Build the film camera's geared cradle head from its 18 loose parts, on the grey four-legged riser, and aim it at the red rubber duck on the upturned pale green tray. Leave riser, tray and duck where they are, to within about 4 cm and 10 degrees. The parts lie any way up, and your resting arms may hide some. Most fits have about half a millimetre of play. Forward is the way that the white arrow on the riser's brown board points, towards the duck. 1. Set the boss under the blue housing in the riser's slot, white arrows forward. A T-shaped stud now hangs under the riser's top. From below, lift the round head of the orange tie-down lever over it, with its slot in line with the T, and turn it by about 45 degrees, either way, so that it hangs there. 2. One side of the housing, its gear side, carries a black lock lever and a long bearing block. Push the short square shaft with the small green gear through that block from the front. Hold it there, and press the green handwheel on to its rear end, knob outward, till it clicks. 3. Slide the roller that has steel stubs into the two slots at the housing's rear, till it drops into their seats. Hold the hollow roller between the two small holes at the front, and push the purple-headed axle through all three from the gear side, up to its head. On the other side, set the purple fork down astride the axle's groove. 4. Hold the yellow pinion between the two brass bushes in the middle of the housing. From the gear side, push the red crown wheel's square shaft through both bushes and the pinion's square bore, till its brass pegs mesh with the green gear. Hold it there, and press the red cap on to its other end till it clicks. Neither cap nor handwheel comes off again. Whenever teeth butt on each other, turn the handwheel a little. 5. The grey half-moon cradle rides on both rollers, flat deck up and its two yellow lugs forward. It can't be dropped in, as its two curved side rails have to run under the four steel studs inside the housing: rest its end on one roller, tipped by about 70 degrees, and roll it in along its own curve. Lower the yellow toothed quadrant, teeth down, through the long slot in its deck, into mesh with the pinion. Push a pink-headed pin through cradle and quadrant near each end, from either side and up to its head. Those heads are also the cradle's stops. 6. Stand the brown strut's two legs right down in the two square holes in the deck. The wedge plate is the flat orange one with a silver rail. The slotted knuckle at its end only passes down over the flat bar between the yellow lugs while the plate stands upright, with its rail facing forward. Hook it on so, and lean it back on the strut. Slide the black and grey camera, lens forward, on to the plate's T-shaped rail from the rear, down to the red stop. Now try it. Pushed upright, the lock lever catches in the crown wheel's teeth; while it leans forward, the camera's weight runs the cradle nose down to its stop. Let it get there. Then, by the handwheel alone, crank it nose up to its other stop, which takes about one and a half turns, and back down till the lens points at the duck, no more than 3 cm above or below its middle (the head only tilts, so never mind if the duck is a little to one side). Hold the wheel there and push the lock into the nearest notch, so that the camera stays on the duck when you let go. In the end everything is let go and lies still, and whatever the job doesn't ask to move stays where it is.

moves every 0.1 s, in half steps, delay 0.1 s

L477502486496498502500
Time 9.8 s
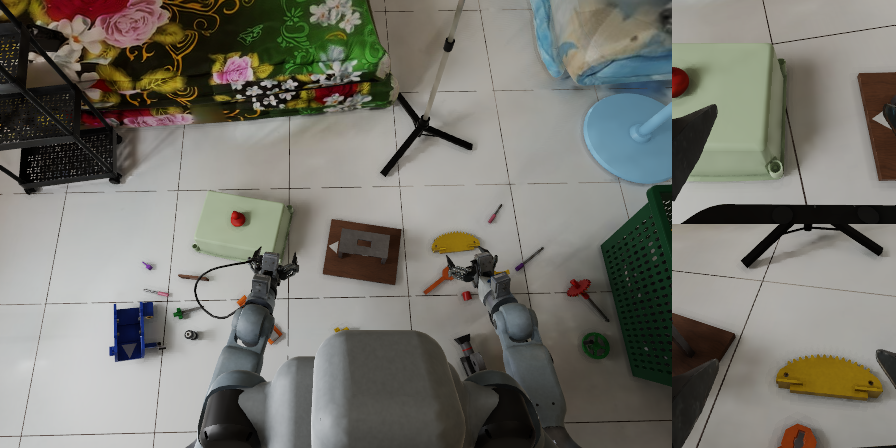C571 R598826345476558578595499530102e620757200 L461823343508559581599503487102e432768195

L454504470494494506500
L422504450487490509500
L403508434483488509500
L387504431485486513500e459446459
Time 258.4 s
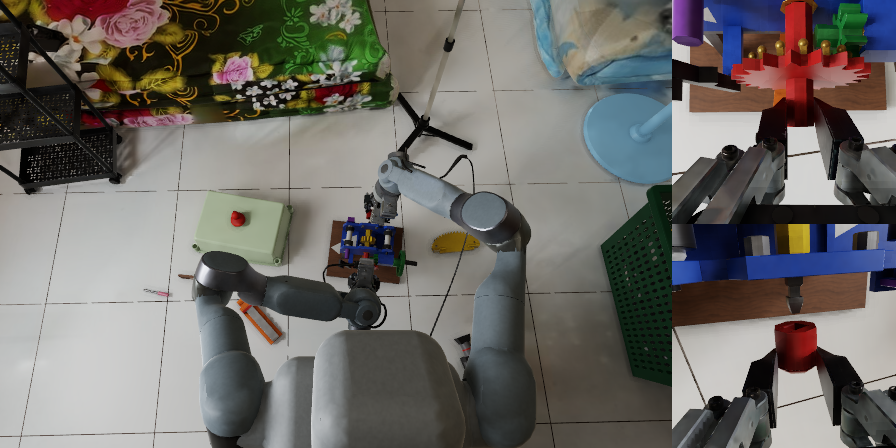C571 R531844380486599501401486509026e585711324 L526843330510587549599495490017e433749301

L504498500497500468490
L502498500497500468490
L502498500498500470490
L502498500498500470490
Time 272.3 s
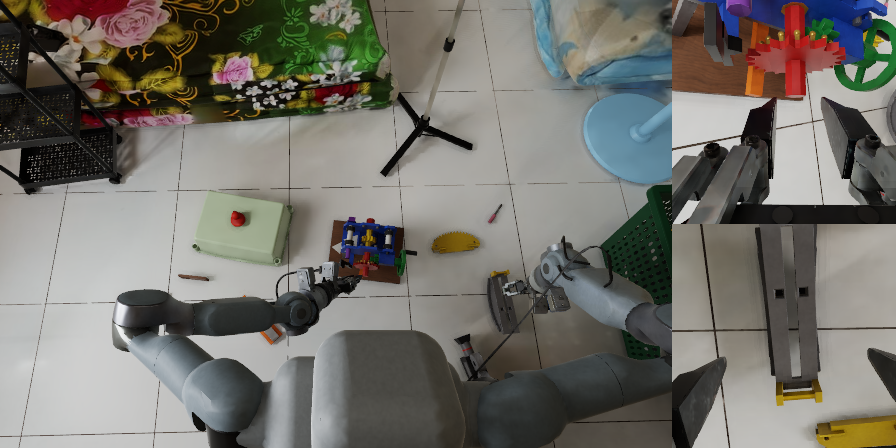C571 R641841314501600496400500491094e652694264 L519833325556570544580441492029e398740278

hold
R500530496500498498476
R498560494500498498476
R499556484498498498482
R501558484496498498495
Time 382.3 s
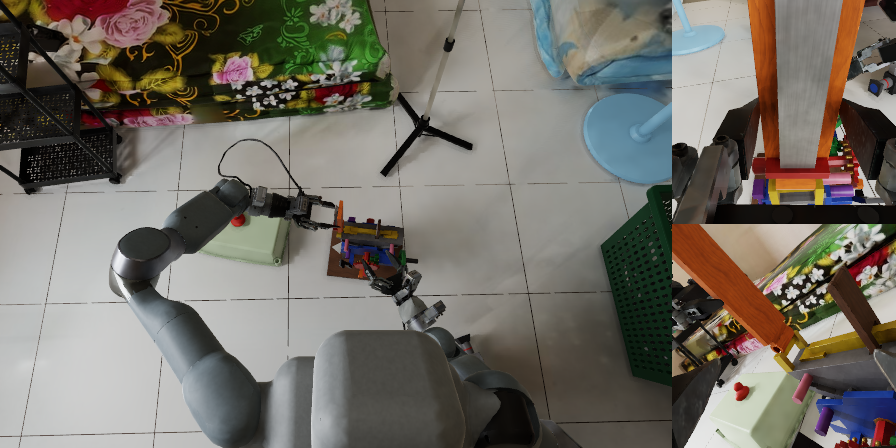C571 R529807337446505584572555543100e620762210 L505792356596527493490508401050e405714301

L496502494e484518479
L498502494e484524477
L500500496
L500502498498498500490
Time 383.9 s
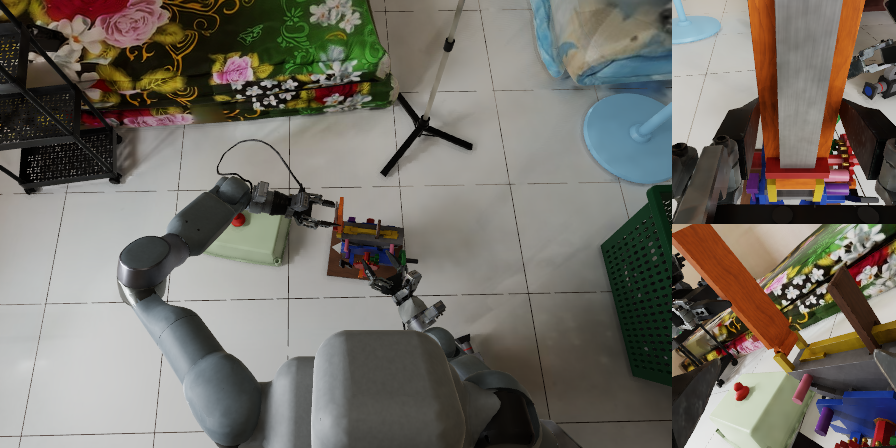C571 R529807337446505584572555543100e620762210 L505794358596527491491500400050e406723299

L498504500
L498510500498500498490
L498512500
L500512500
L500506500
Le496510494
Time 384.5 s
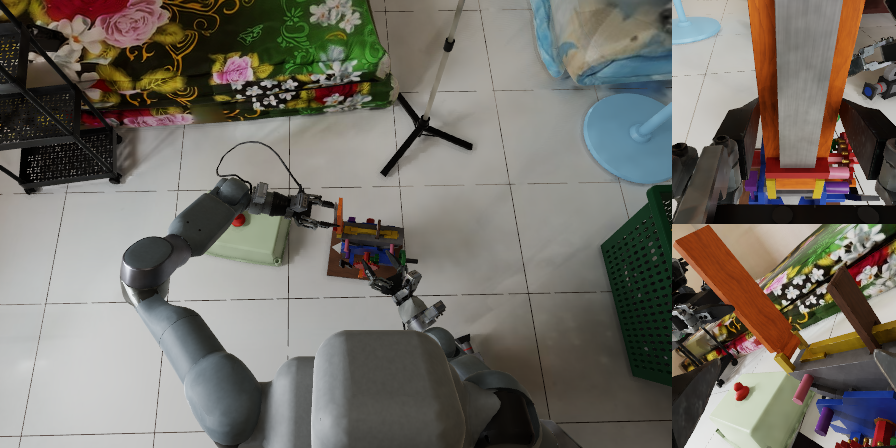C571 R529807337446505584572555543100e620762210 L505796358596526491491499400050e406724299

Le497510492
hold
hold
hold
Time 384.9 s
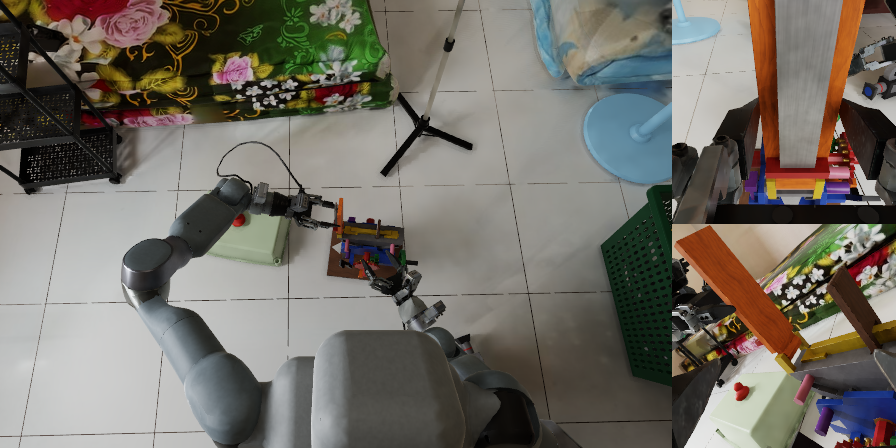C571 R529807337446505584572555543100e620762210 L505796358596526491491499400050e406725298

hold
hold
L506502498501500510490
L514504497503498518490
L512498497501500512490
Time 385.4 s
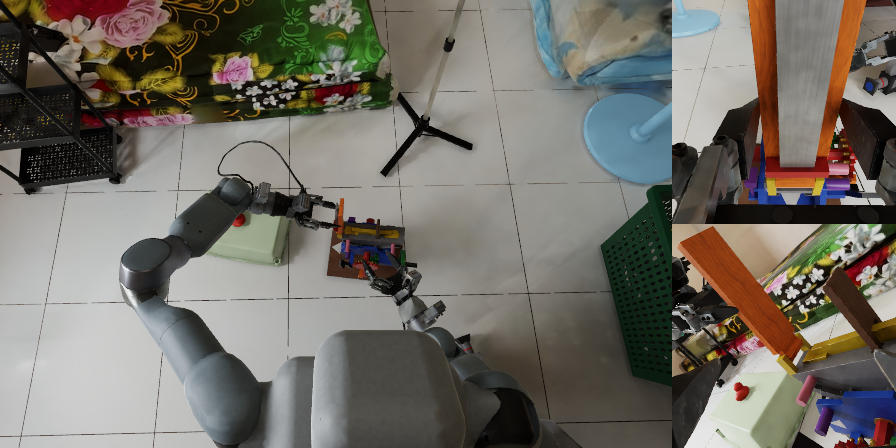C571 R529807337446505584572555543100e620762210 L506797358594533492492500400050e405723298

L510498497501502512490
L514500497503500516490
L514498497503500516490
L510496497501502514490
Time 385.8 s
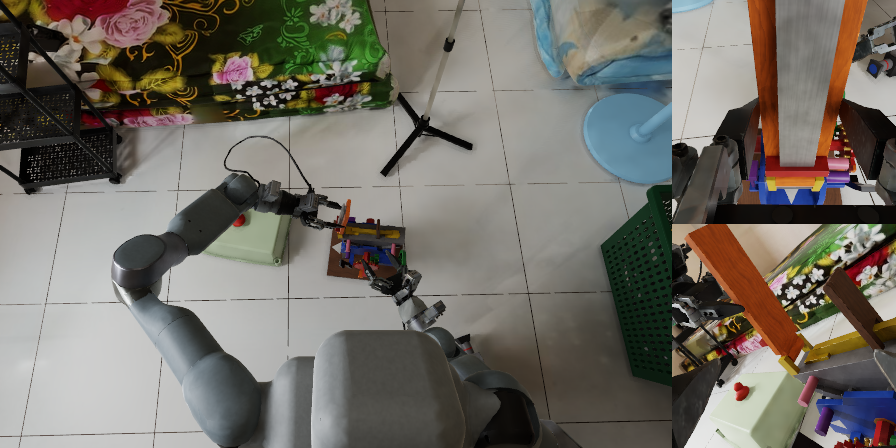C571 R529807337446505584572555543100e620762210 L509797357590542493492499400050e404718299

L512498497501502512490
L510500497503500510490
L510500497501500510490
L506498498
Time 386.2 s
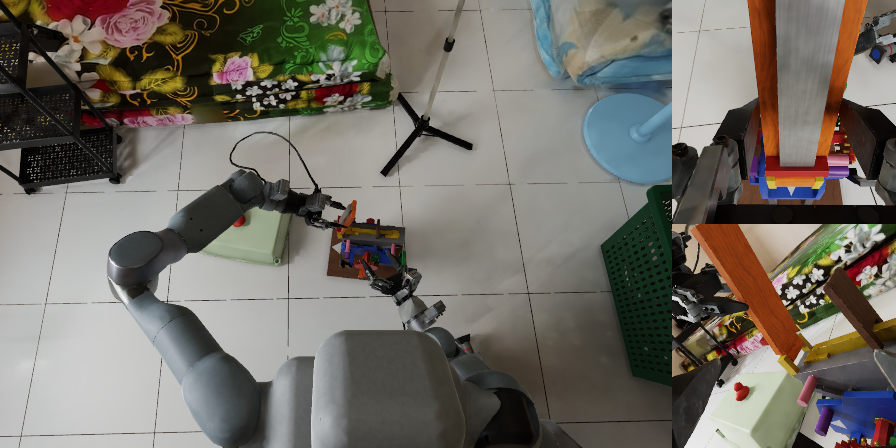C571 R529807337446505584572555543100e620762210 L510797357587549493492500400050e404715299

hold
hold
hold
hold
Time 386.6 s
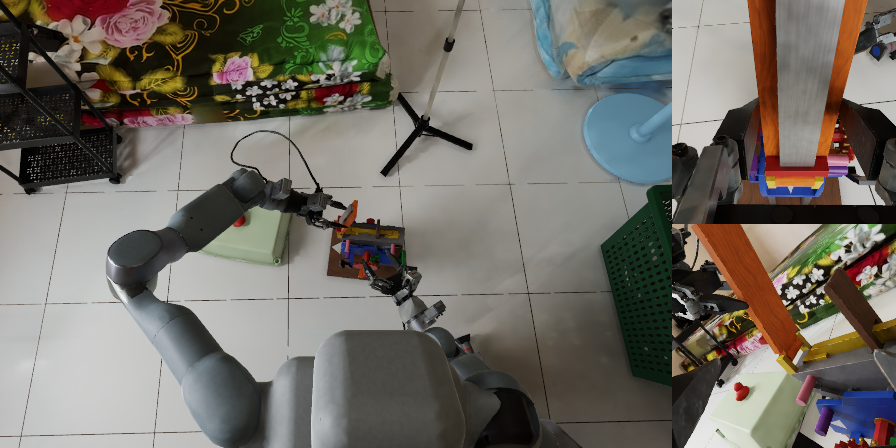C571 R529807337446505584572555543100e620762210 L510797357586550493492499400050e404714300

hold
L510502499503502510490
L518504497504502522490
L524504496504500530490
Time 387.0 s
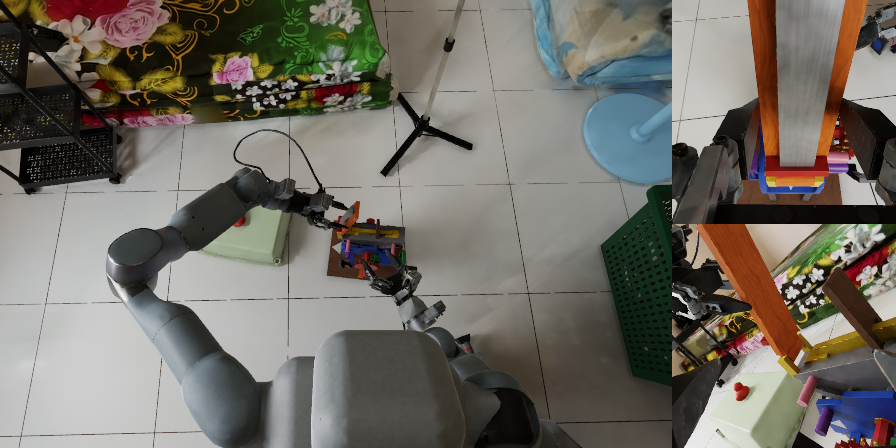C571 R529807337446505584572555543100e620762210 L512798357582557493491500400050e405712301

L522506496503500532490
L522510496503502532490
L522512496503502532490
L520514496503502532490
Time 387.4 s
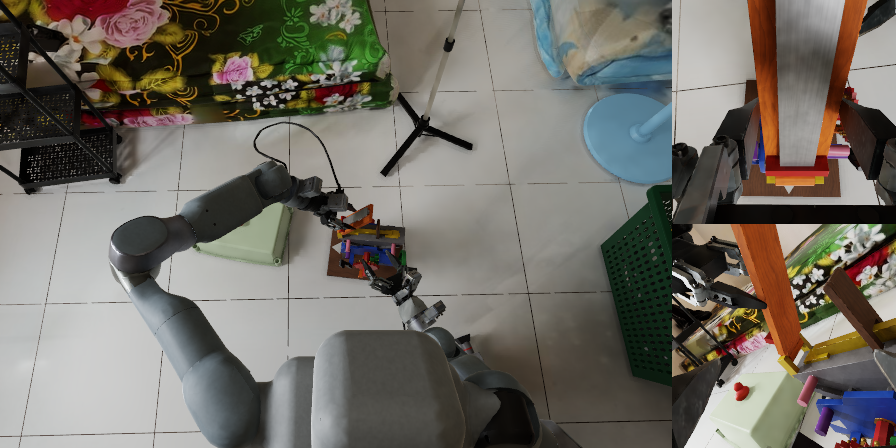C571 R529807337446505584572555543100e620762210 L517800357568573494492500400050e409705306

L520514496503502532490
L518516495505500533490
L516516497506500531490
L510510497503502518490
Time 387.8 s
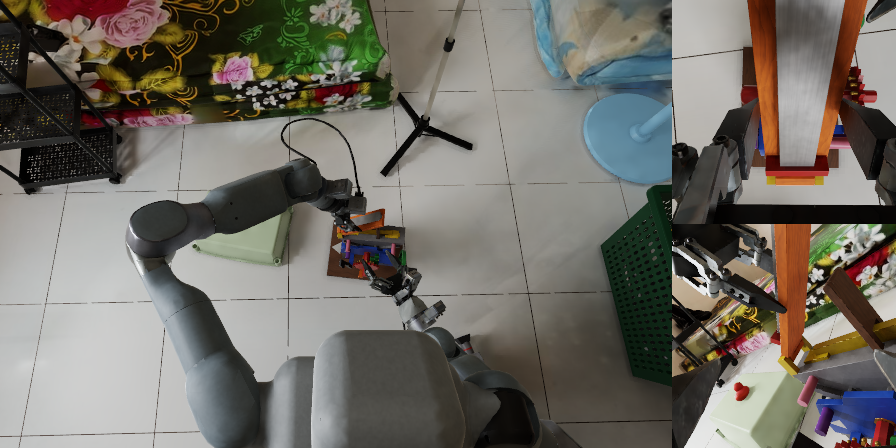C571 R529807337446505584572555543100e620762210 L522803356546589497492501400050e419699313

L508510499501502516490e540474521
L506510500501500518490e548470524
L508510501502500520490
L504506500501500512490
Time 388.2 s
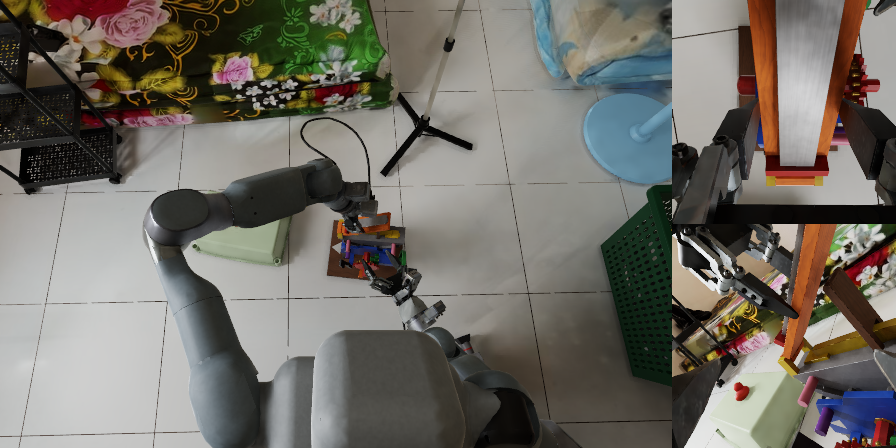C571 R529807337446505584572555543100e620762210 L523805355536593497491501400050e427695317

L504508500501500510490
L504510500501500514490e547470516
L506510500501500514490e553464516
L502506502501500512490
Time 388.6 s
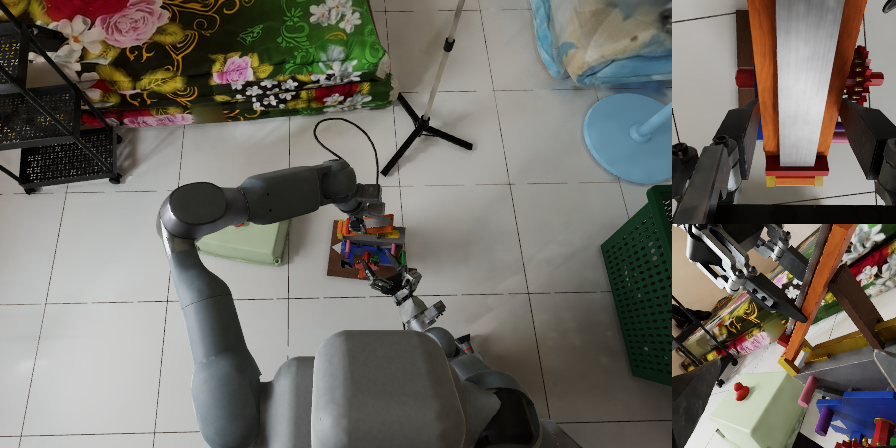C571 R529807337446505584572555543100e620762210 L525807355528596498491501400050e434692320

L500506500502500506490
L500506500
L500506500
L500506500
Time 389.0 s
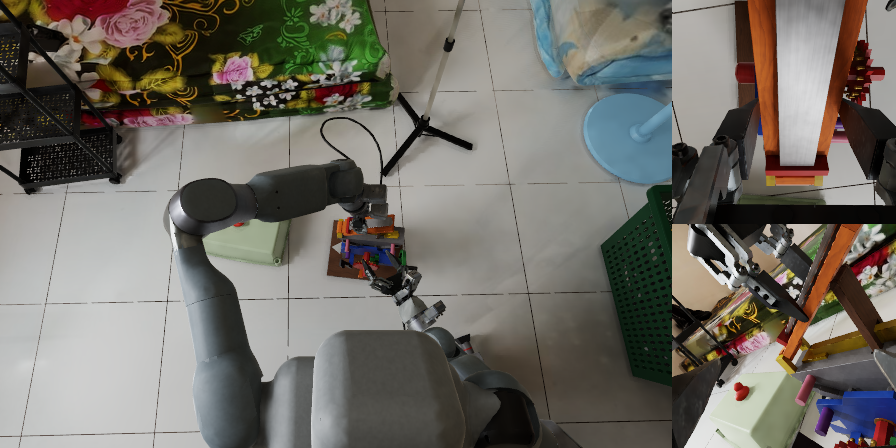C571 R529807337446505584572555543100e620762210 L525807355524597499491501400050e438689321

L500506500
L500506500
L500506500
L500506500
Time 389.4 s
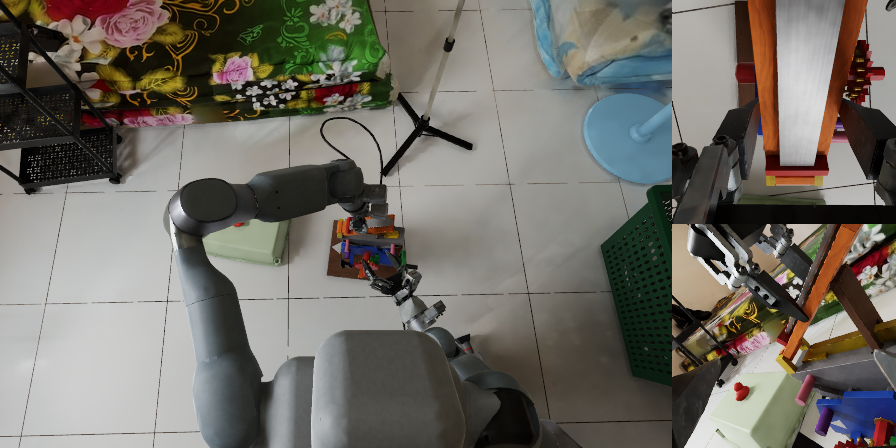C571 R529807337446505584572555543100e620762210 L525807355524597499491501400050e439689321

L500506500
L500506500
L500506500
L500506500
L500506500
L500502500
L500500500
L500500500500500500514
L500500500500500500514e510488501
L500500500500500500512e508488501
hold
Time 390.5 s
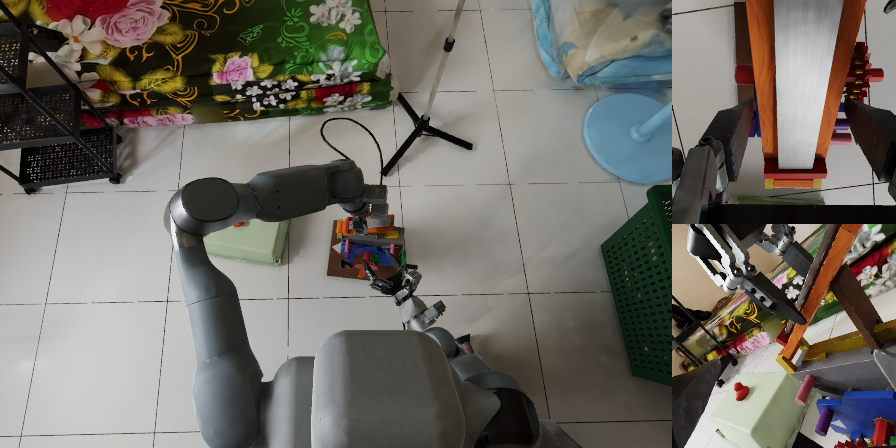C571 R529807337446505584572555543100e620762209 L525807355524597499491501400061e439688321

hold
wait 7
R516506481498500496491 L500498500
R533514462497498492490 L498494500
R555524438493498487493 L496486500
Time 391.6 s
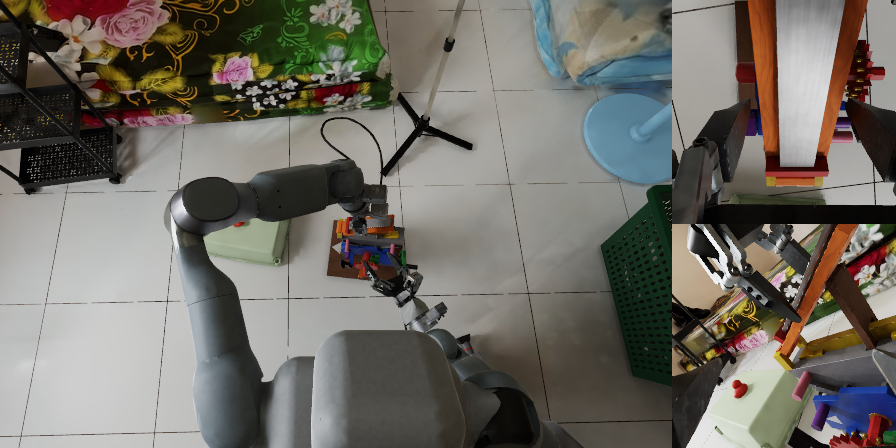C571 R531808334446507584573554543096e622759208 L525807355524597499491501400063e440687321

R568526423491500483500 L494480500e508466497
R577532412489500481500 L492472499e508456495
R577532408489498481500 L490468503
R577534408489498481500 L490466501
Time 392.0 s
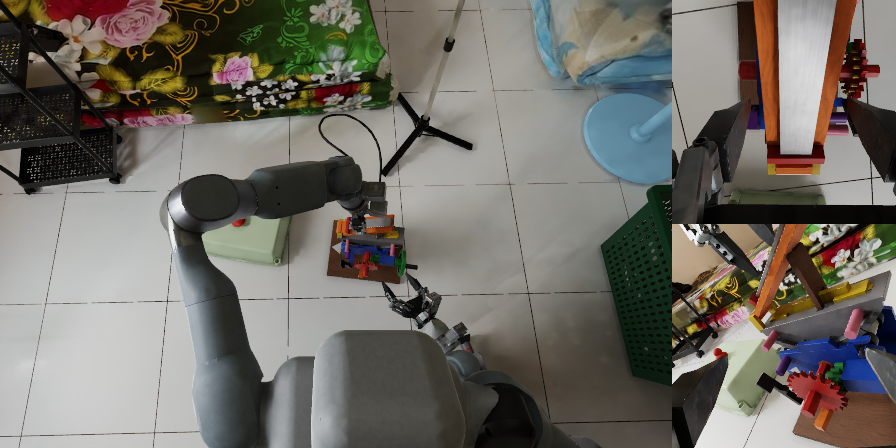C571 R546813319447518583579547540092e633745203 L524802356524597499491501400063e440681320

R577534410489500481500e529416466 L490466499
R577534408489500481500e519422463 L492470499e505460490
R579534408489500481500 L496474500e511460493
R581536408490498479500 L494486502
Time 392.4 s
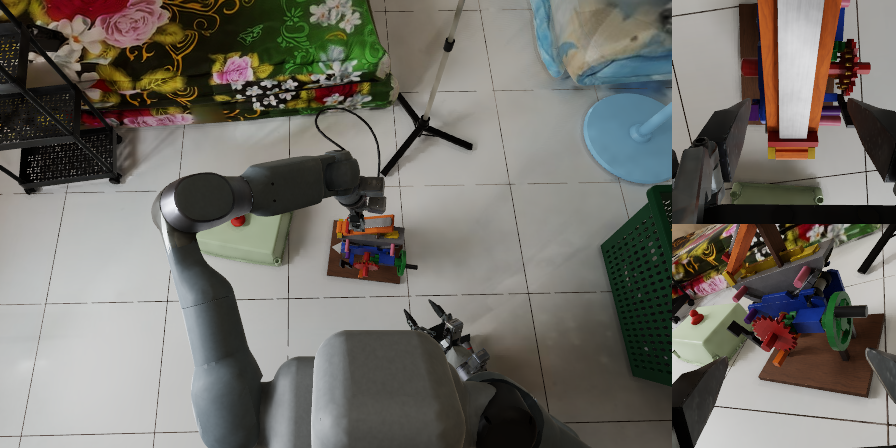C571 R562820301450531581584538538092e640728198 L522796356524597499491501400063e439676319

R583538408490498479500 L496496498
R582538406487500481500e493440459 L500500496
R582540406488500479500e478448442 Le512486499
R588538407490502479500 Le514484499
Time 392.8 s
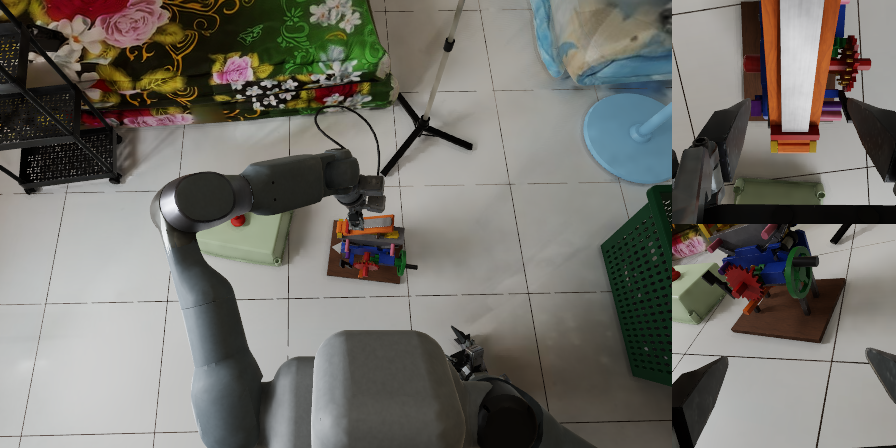C571 R578827283454543578589529537092e642714195 L522795356524597499491501400063e440673318

R587536409490500479500
R586538406488500479500e472464454
R585538408490500479500e458472441
R589538409490502479500
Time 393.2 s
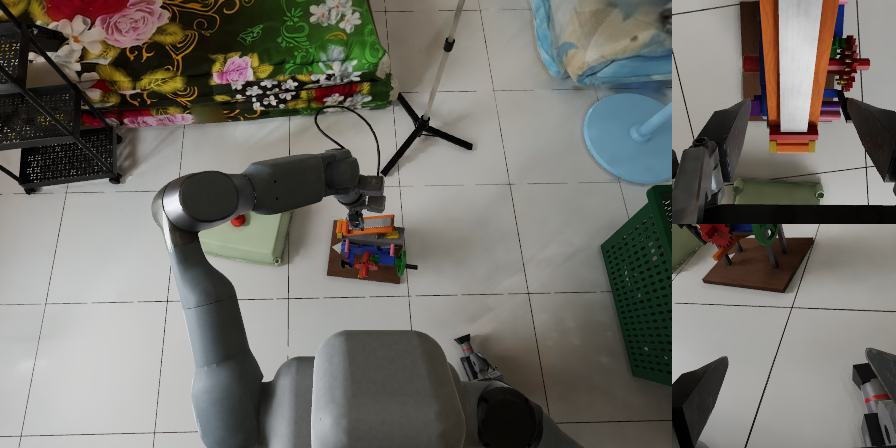C571 R594834265460554574592518535092e638706187 L522795356524597499491501400063e442671318

R589536411490500479500
R587536409490500479500e460490453 Le510490499
R588540407490500479500e448500444 Le512488499
R583538418491502481500
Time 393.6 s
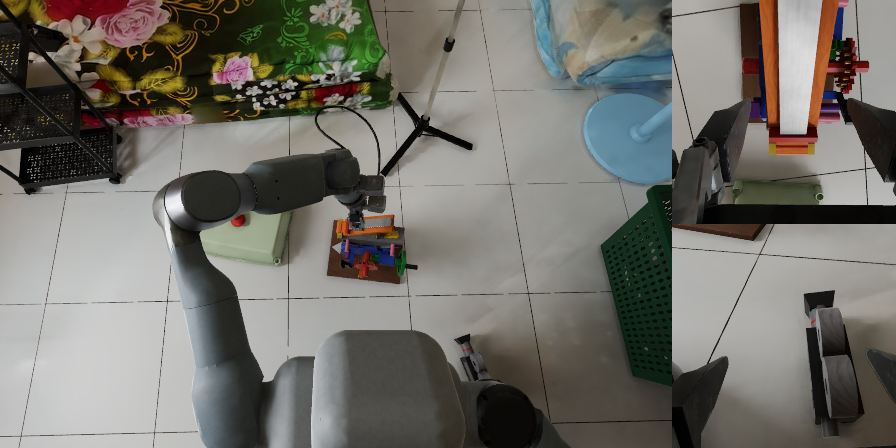C571 R611841247468564570593508536092e632704179 L522795356524597499491501400063e443670318

R573532434491502483500
R538532473495500490500e466522473
R510530507e462536471
R502516520
